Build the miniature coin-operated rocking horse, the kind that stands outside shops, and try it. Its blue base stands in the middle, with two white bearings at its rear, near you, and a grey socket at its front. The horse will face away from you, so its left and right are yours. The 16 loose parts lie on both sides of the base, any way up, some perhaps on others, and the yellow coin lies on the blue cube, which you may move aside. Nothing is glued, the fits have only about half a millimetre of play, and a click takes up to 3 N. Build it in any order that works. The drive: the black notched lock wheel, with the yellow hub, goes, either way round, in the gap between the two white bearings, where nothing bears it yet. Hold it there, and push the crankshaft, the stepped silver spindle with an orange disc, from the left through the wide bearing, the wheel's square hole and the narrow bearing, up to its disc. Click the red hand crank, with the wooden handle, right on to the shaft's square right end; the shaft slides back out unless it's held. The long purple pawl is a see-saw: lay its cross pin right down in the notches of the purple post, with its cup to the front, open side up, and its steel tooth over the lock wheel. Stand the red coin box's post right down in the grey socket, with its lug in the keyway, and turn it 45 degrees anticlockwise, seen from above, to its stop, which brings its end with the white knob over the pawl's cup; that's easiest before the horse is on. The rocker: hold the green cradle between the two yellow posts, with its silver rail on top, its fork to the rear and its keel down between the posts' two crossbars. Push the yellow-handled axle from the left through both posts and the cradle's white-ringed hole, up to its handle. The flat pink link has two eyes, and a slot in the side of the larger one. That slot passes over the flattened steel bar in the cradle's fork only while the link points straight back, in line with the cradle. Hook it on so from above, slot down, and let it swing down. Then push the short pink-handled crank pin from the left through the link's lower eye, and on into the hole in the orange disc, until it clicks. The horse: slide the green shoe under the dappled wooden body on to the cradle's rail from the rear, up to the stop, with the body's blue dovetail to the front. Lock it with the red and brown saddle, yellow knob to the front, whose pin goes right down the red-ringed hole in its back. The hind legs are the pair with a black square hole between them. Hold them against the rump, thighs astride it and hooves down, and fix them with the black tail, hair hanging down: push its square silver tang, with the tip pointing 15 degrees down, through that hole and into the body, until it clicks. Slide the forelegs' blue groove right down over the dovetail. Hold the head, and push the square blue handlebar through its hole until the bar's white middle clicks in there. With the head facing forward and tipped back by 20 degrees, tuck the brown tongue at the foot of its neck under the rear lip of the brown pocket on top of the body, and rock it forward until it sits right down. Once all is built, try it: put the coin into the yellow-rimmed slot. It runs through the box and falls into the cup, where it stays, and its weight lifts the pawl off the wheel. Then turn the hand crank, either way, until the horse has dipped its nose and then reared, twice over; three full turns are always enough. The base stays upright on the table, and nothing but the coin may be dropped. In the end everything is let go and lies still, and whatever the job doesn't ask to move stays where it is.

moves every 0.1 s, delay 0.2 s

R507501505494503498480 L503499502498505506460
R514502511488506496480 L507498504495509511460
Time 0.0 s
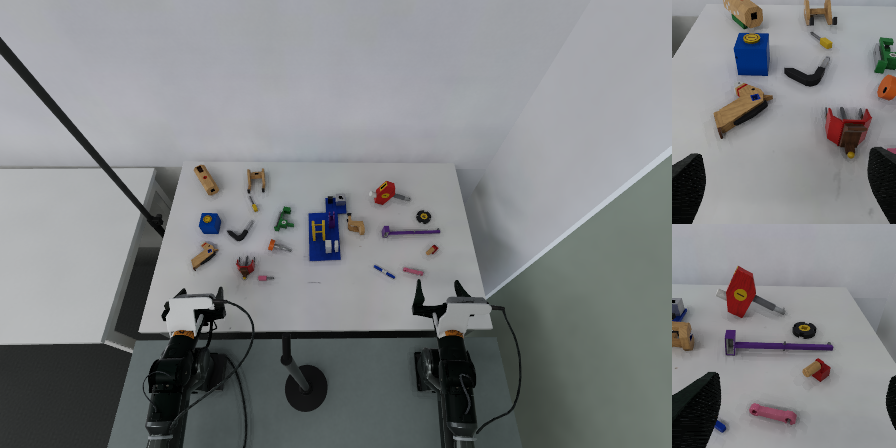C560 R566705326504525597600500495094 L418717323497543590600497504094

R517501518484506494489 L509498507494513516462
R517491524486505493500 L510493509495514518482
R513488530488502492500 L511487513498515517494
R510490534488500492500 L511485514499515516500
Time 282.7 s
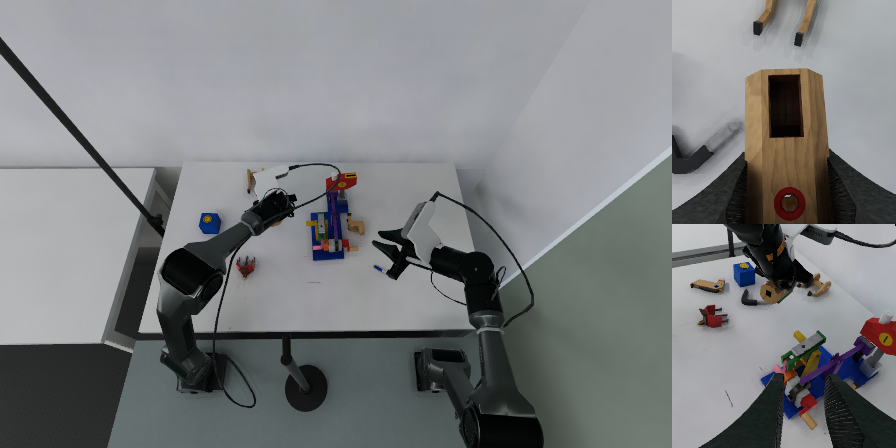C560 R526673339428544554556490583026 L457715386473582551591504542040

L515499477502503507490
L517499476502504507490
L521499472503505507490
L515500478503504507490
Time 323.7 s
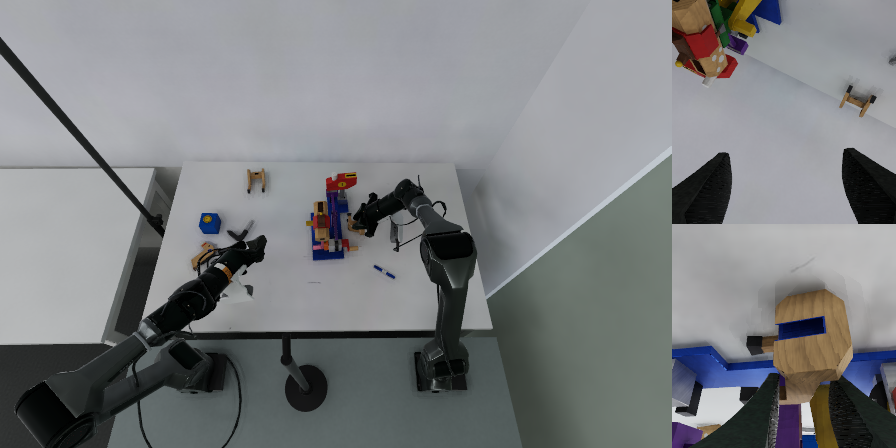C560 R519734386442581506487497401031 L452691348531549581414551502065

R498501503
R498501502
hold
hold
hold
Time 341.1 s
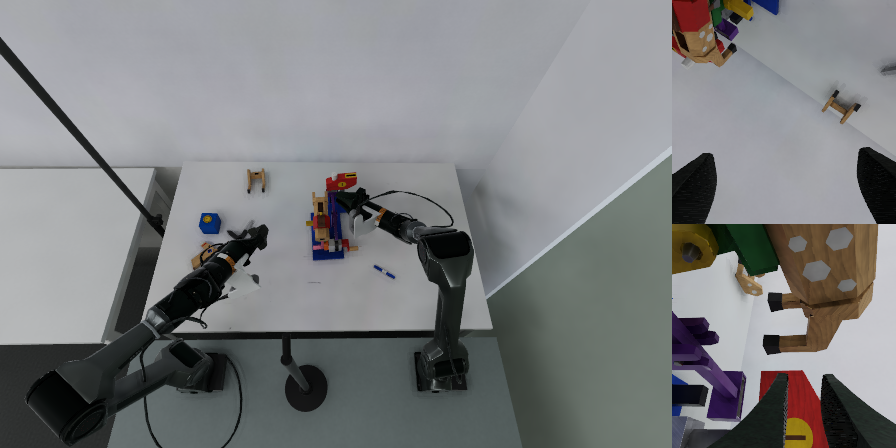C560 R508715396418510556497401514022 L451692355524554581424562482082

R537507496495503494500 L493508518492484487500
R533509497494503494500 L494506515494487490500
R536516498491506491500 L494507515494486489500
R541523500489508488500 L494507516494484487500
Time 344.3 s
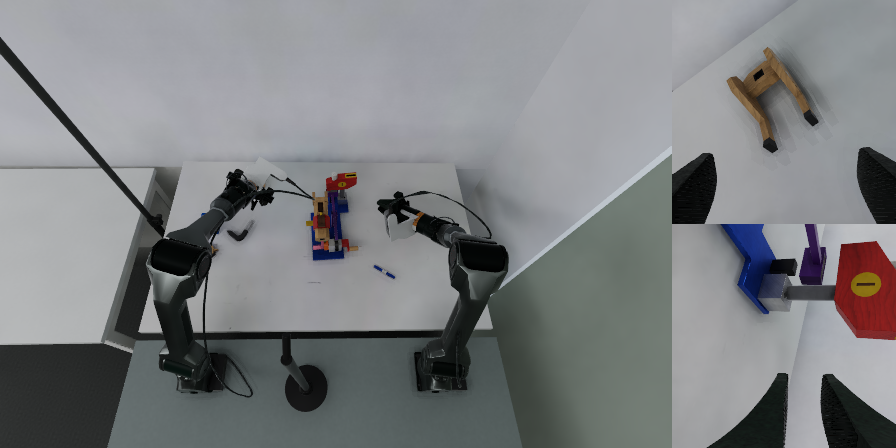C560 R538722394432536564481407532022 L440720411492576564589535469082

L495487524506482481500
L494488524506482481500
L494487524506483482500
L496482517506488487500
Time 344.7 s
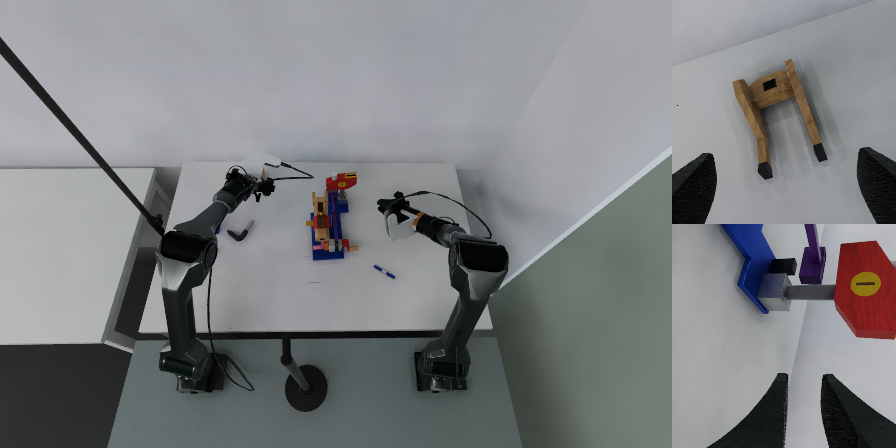C560 R538722394433536565481407532022 L439725419492577563598518490082

L497481515506491490500
L498480514506493491500
L498479515507493491500
L498478513507494492500
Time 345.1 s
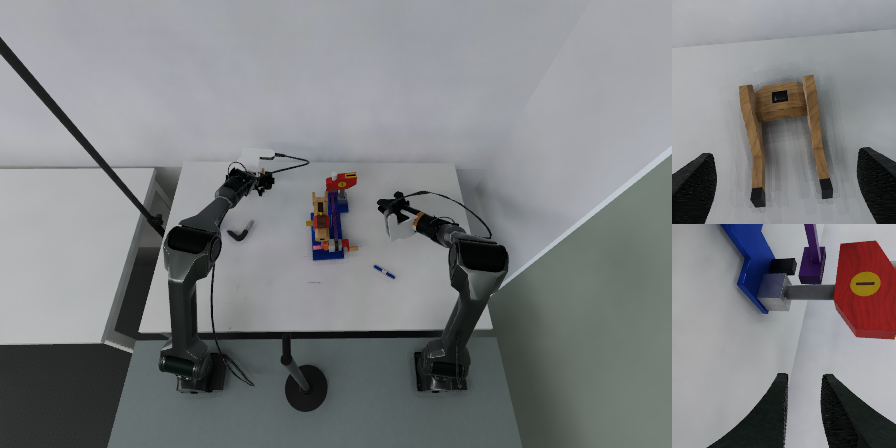C560 R538722394432536565481407532022 L438730424492578562600508503082

L499475511507496494500
L500473510507498496500
L500472510507499497500
L501472511507500497500
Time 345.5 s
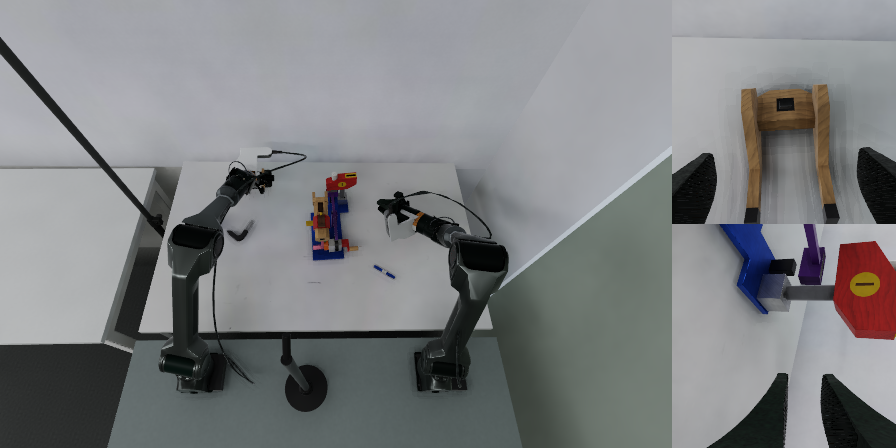C560 R538722394432536565481407532022 L437733426492579561600503509082

L500473511507500497500
L500471509507500498500
L501469507507501499500
L501466505507501499500
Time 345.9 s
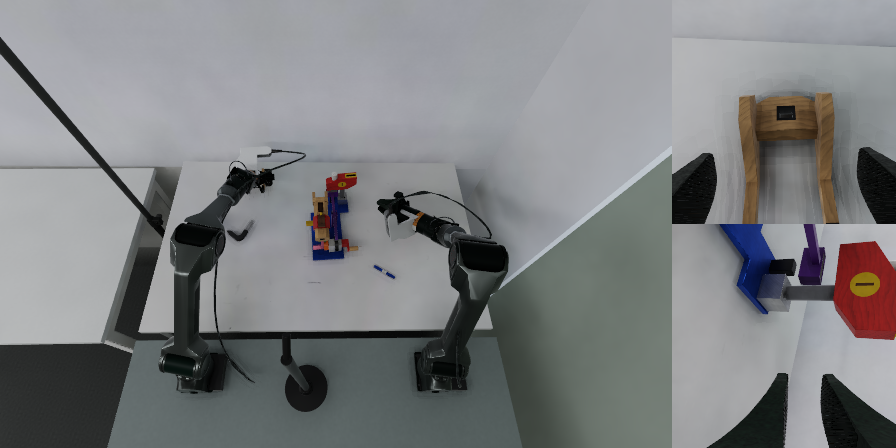C560 R538722394432536564481407532022 L437735428493579561599501510082

L501465505507501499500
L502465505507501499500
L501465505507501499500
L501467504507501499500
L501473503506501499500
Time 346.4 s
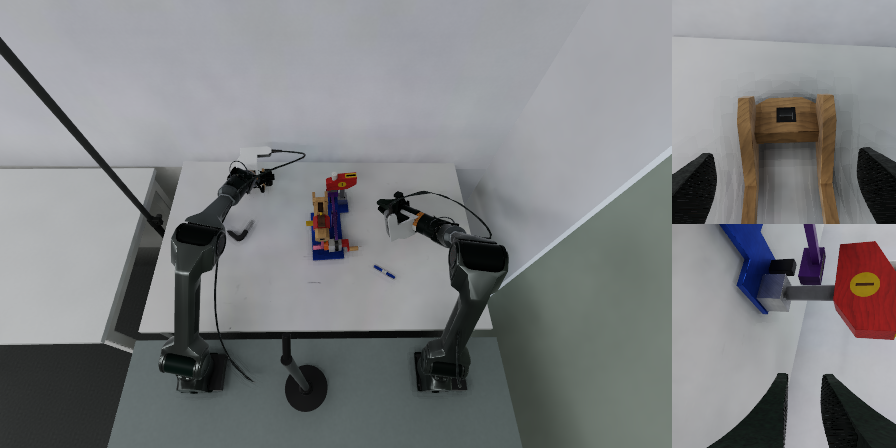C560 R538722394432536564481407532022 L437734429493578562599501510082

L501483502504501499500
L501495501
hold
L501503499
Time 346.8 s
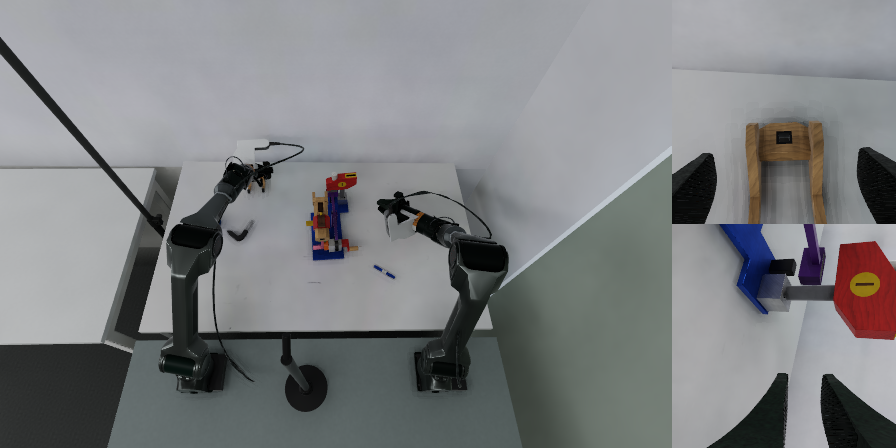C560 R538722394432536564481407532022 L437727430494575566600499510082

L501502499
hold
hold
hold
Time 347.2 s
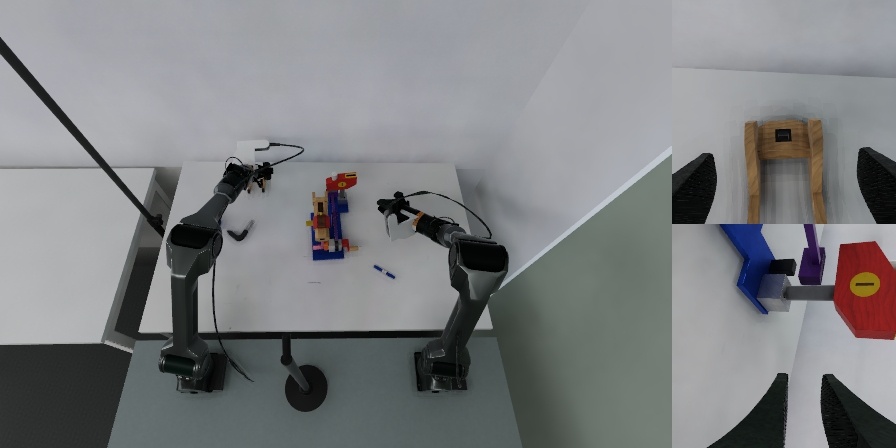C560 R538722394432536564481407532022 L437727430494575566600499509082

hold
L499508507
L498514512499500501500
L498517514
L497520512
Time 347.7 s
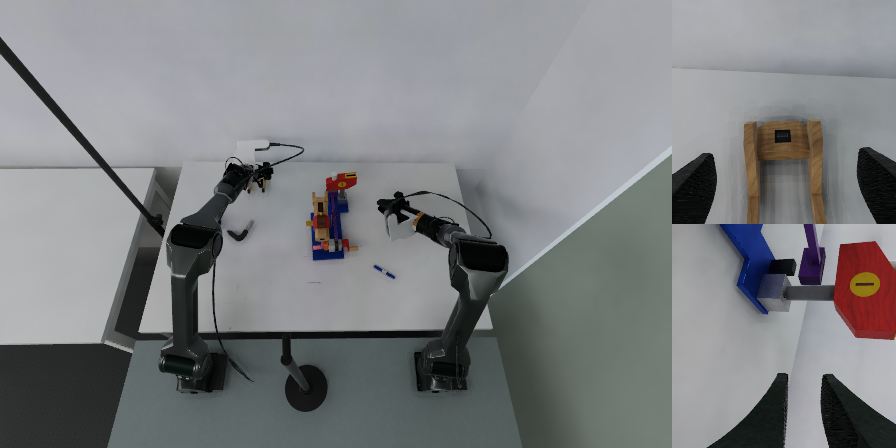C560 R538722394432536564481407532022 L437728431495574567600499509082

L496519509
L496516508
L496512506
L497510506
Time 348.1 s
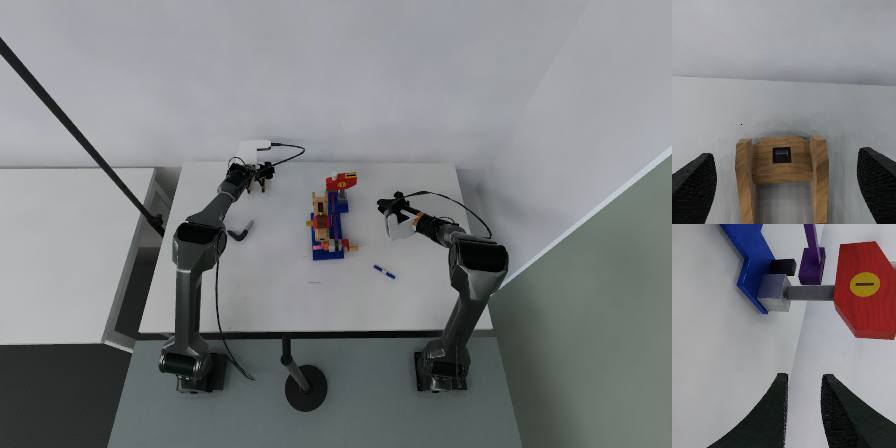C560 R538722394432536564481407532022 L437733435494574567600499509082

L497510506
L497510506
L497510505
L497508503
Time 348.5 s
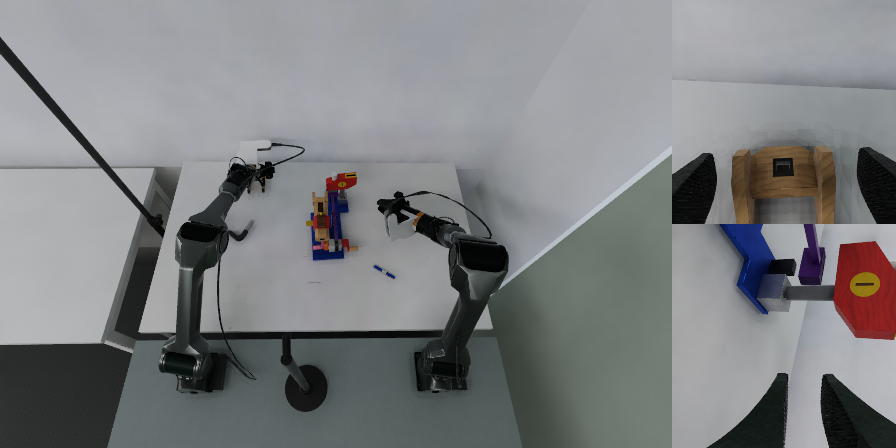C560 R538722394432536564481407532022 L437735437494574567600499509082

L498505501
L498503500
L498502500
L498502500
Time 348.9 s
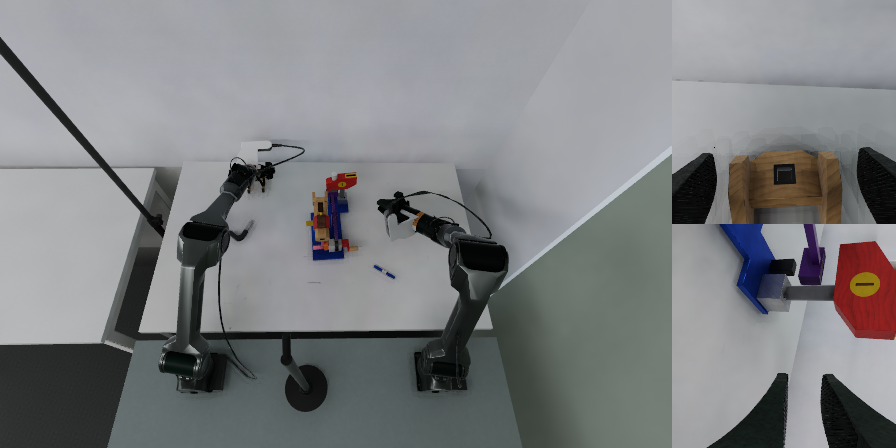C560 R538722394432536564481407532022 L436737438494575566600500509082

L498502500
L498502499
L499502499
hold
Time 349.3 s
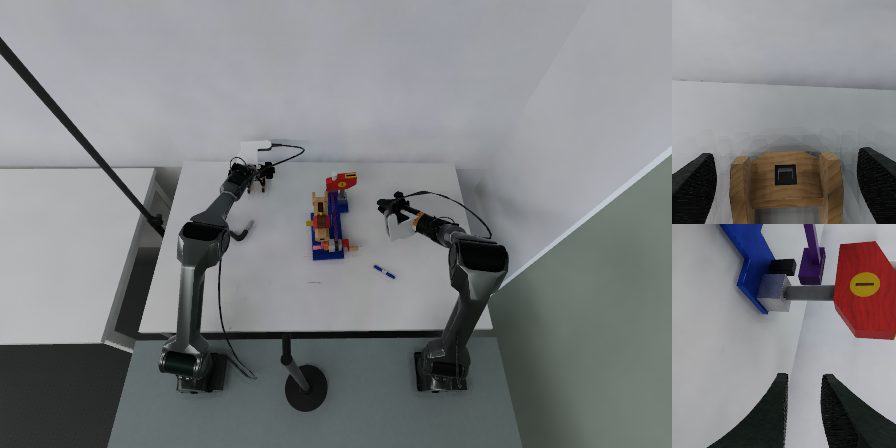C560 R538722394432536565481407532022 L436737438494575566600500509082

hold
hold
L500501500500500500460
L500501500500500500460
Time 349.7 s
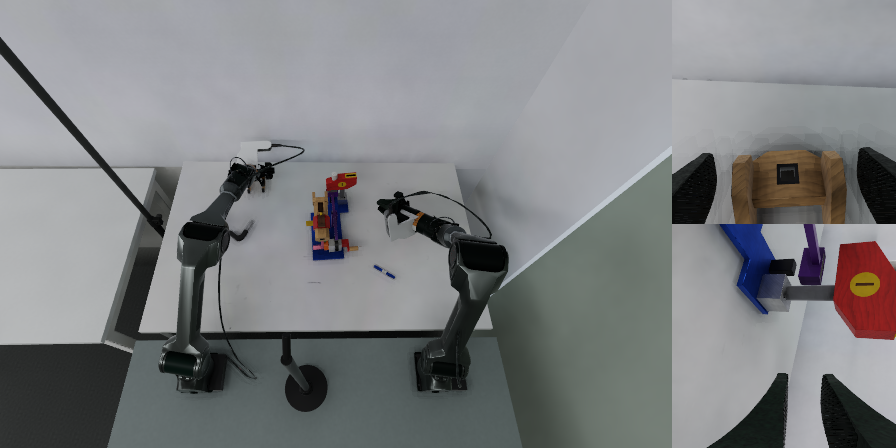C560 R538722394432536565481407532022 L436737438494575566600500509082

L500500500500500500460
L500500500500500500460
L500500500500500500460
L501500500500500500460
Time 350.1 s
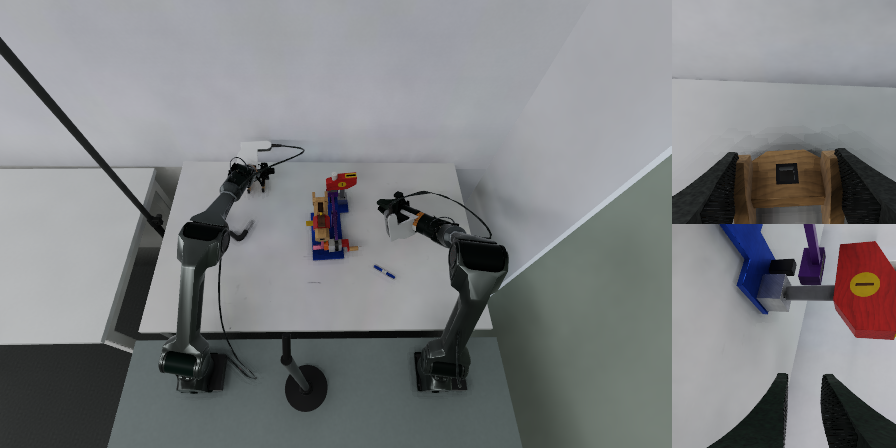C560 R538722394432536565481407532022 L436737438494575566600500509056

hold
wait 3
R495498503499508498515 L500489500
R490496506499515496515 L500478499
R488498503497519495508 L503466495501503502490
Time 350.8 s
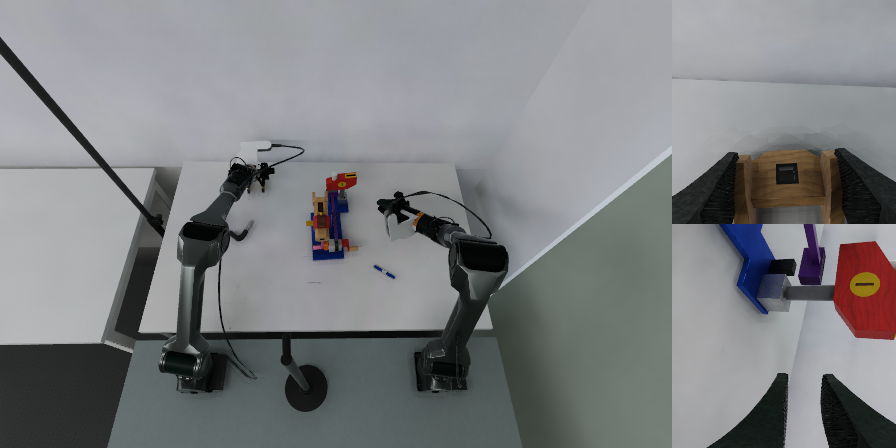C560 R538722394433536566482407532028 L436737438494576565600500509056

R490502498494521494500 L506456492502506504490
R493506490491520494500 L512458482504512509490
R496509484489520494500 L517467472504516512490
R496508479487517495500 L520480464504520514490
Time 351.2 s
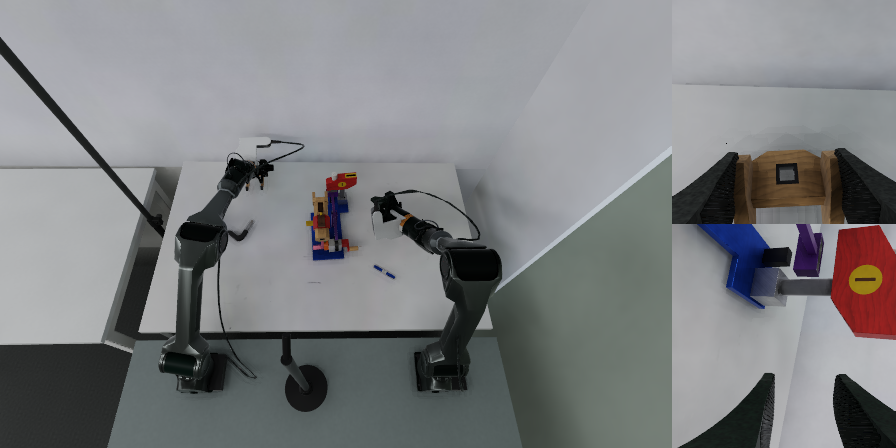C560 R533722393451542576485410540036 L436728435494576565600503505056

R495507476486515495500 L523485462505522514490
R496505483490510496500 L517487475505516510490
R489500479488508499500 L516487476506516509490
R481496473485507502500 L517486473507517510490
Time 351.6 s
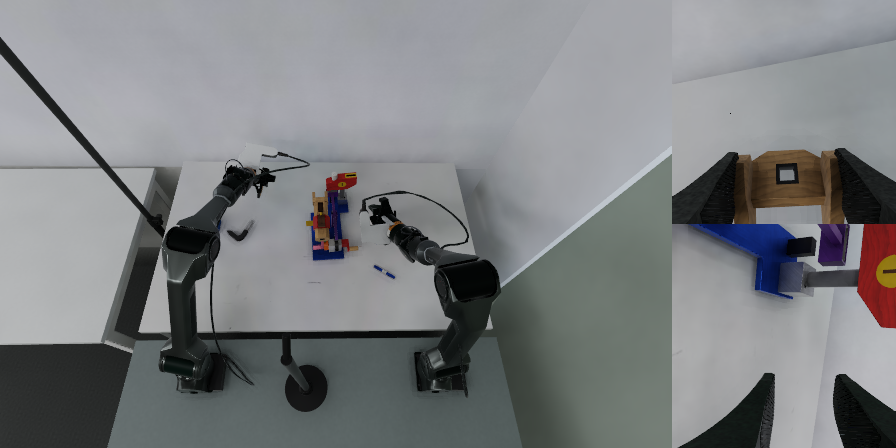C560 R531723386467554577491417554036 L441724423498574567598516485056

R483496477488504502500 L514489477506515509490
R481489479489503504500 L515490479506514508490
R479481481490503505500 L516490479506514507490
R475476480489504506500 L516491476506515507490
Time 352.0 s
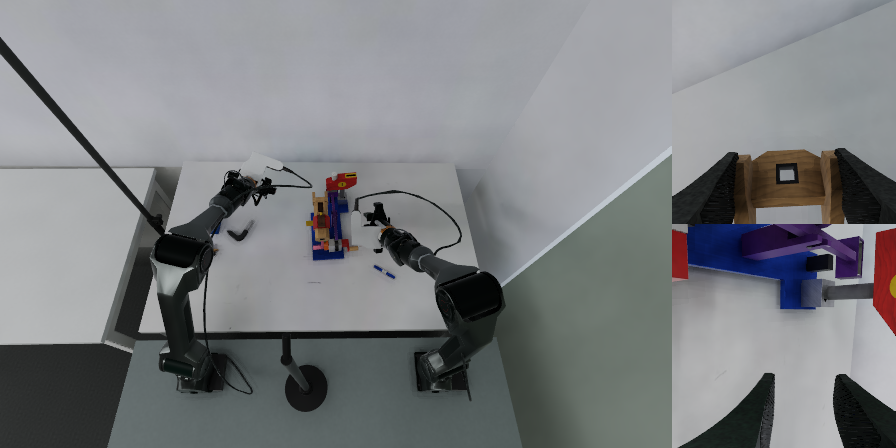C560 R526721379470562572499424565036 L443720415502571571593525473056

R474473478488504507500 L517491473506517508490
R476473477486505508500 L518492470507518509490
R482478480487504507500 L517494475506516507490
R484483478485502507500 L519494472507517507490
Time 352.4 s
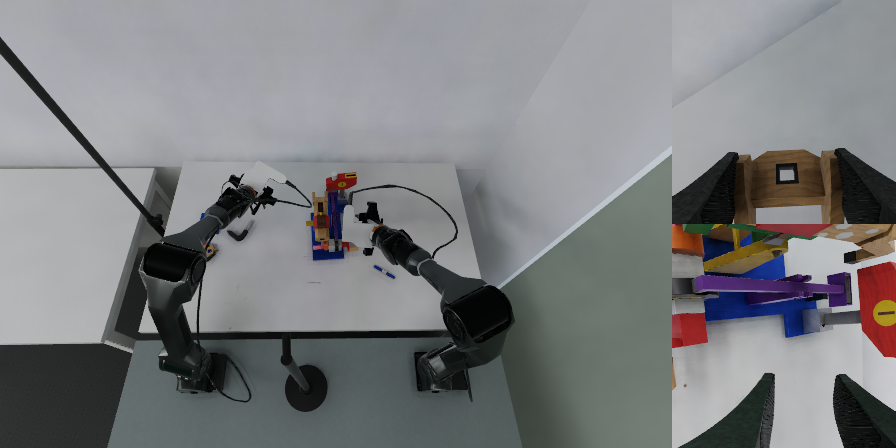C560 R518712372468567567511433573036 L446717406508567573585534460056

R484488475483501507500 L520494467508519508490
R488494481487499503500 L517496475506515506490
R488497479485498504500 L518497474507516506490
R488498477483497505500 L520497470507518506490
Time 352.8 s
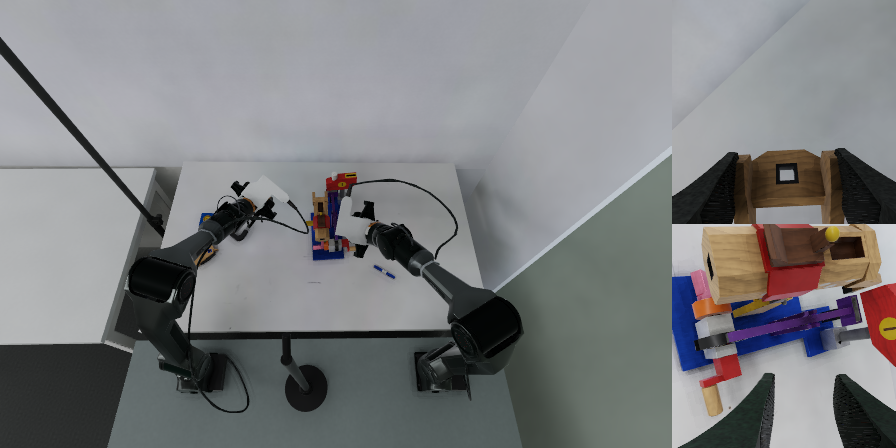C560 R512705365462573557522447582036 L450714396516563576574544448056

R490499481486497503500 L517500476505514505490
R491500481485496504500 L519501474506516505490
R491501479483496505500 L521501471506518505490
R489500476480495508500 L524502466508521507490
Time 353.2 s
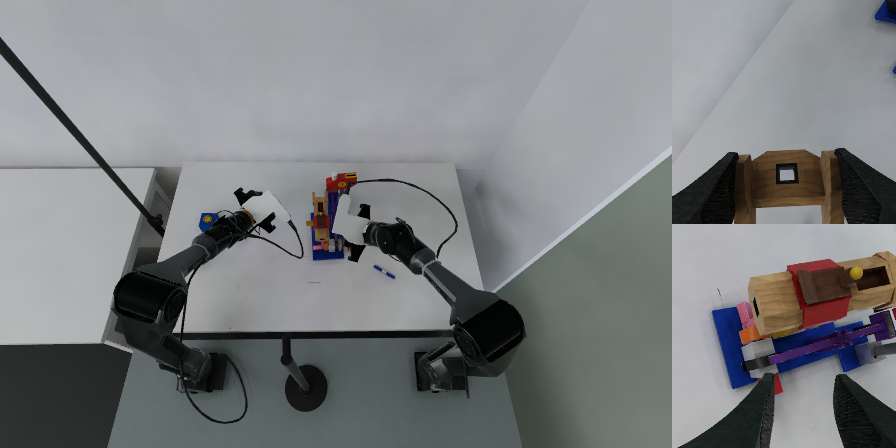C560 R508703359456577546525461589036 L454711388524559577562552441056

R487499475478494510500 L527502466508523508490
R487498476477493511500 L528503467509522507490
R487498477477492512500 L528504468508522506490
R486496477477491513500 L528504469508522506490
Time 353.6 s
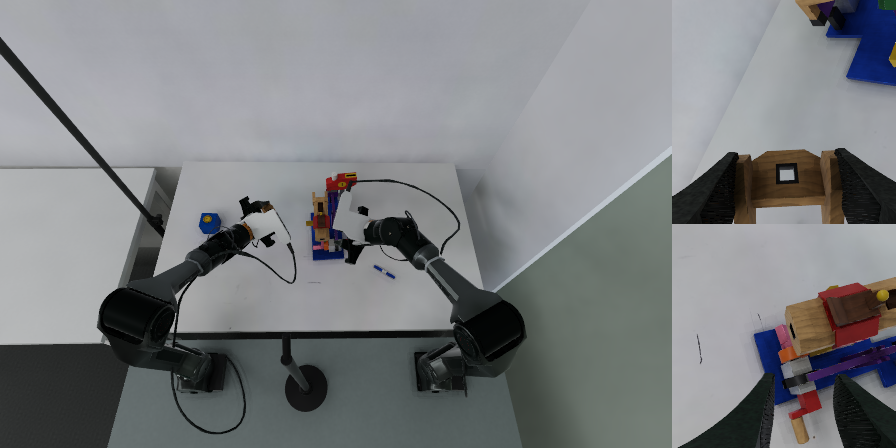C560 R504700353445577531527481594036 L459709377537553576542564435056

R485492477478490515500 L528504471508522506490
R483487478480489517500 L528505471508522506490
R482482478481488518500 L528506471508522506490
R479480479483488519500 L528506472508521506490
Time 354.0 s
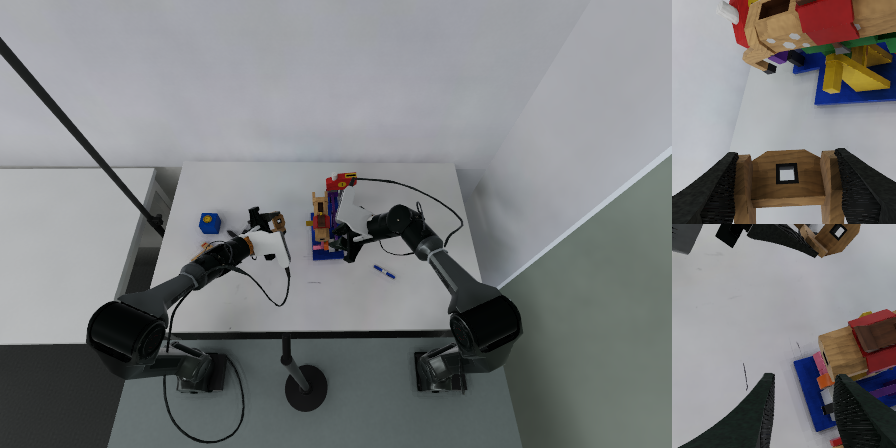C560 R500696350431571516524501597036 L466707367551548572520574436056

R476479479484487520500 L528506472508521505490
R475487480487488516500 L527506472508521505490
R476495482490490511500 L526507472507521505490
R483499483492491507500 L526507471507521505490
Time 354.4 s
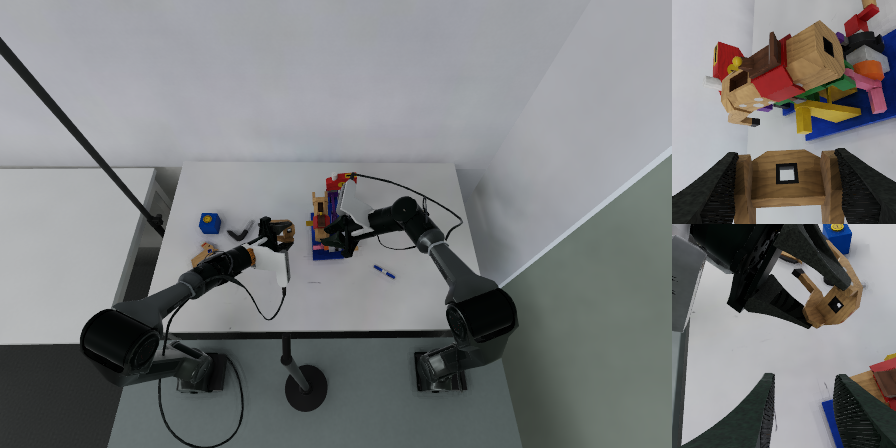C560 R495690349419558507519514597036 L474705359564543564500583444056

R488500483493491505500 L525508471507521504490
R492499484494492504500 L524508469507521504490
R493499485494492503500 L523508469507521503490
R494500485493492503500 L521509469506520503490
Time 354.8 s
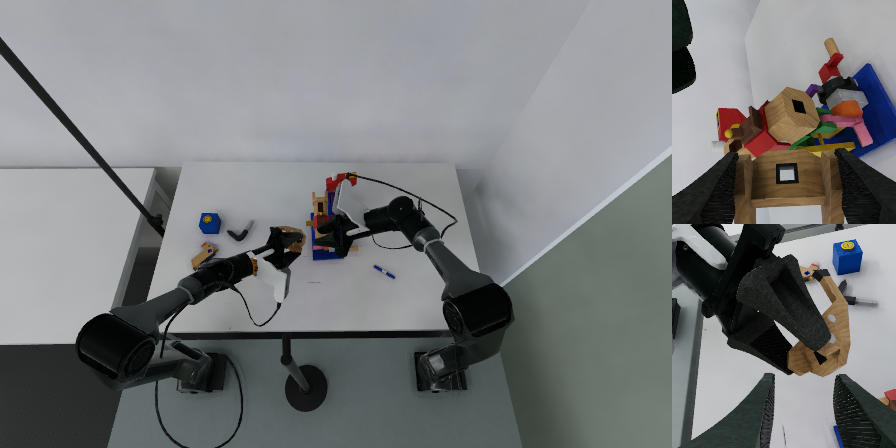C560 R492690349417555506517515597036 L480704350575540553482589458056

R494500484493492503500 L518509472504518502490
R494499484494493503500 L515510476502514501490
R496497485495493502500 L512510480500511501490
R497497488497495502500 L510511484499509500490
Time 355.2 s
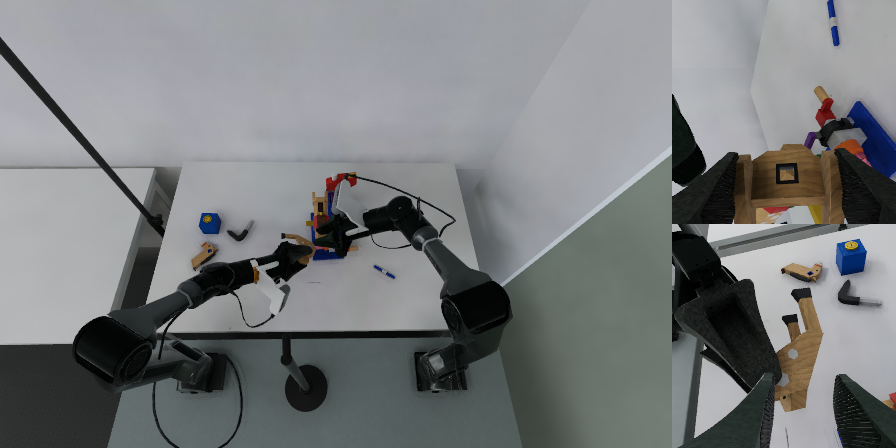C560 R491690348416554503515518597036 L486703341583538540470592474056

R499498492498496501500 L509511487498507500490
R500500496 L508511489497506499490
R500500498 L507511492496504499490
L506511492495504499490
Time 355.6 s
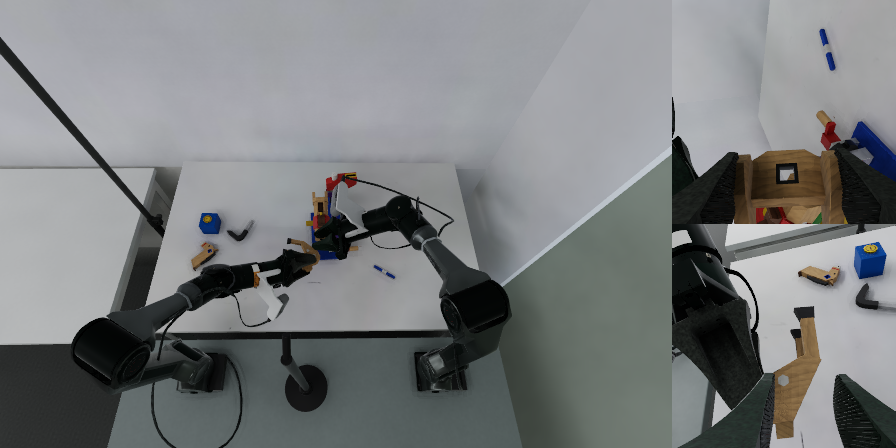C560 R490689345415553497510521597036 L488703337586538533466593483056

L506511492495504500490
L506511491495504500490
L505511494495502499490
L504510497494500498490
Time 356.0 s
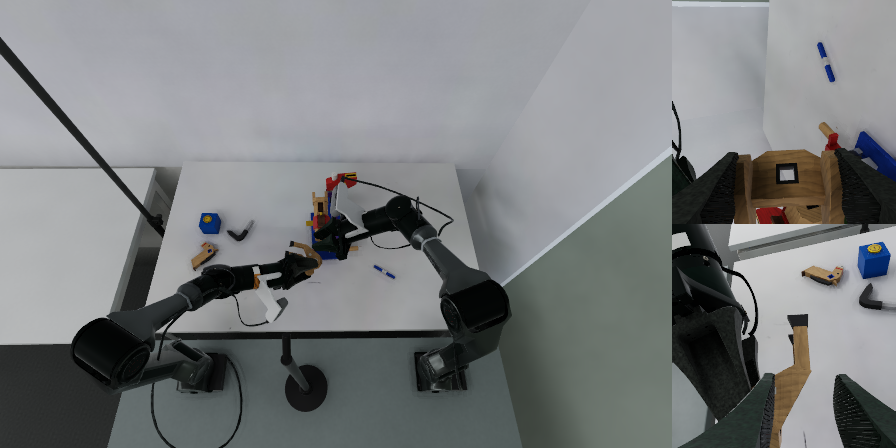C560 R490689345415553497510521597036 L488703334588538529464593488056

L504511499493499498490
L503511500492498498490
L503510501492498498490
L503510501492498498490
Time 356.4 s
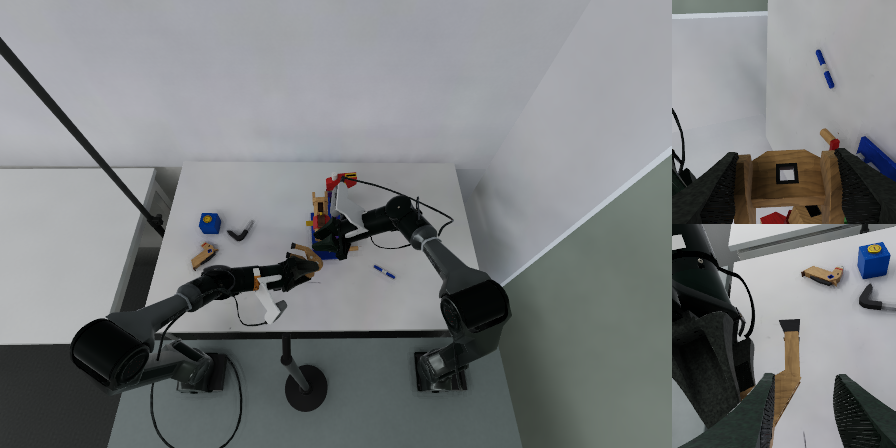C560 R490689345415553497510521597036 L489703333588538528464593490056

L503510501493498499490
L502508501494498499490
L501505501496499500490
L500503501
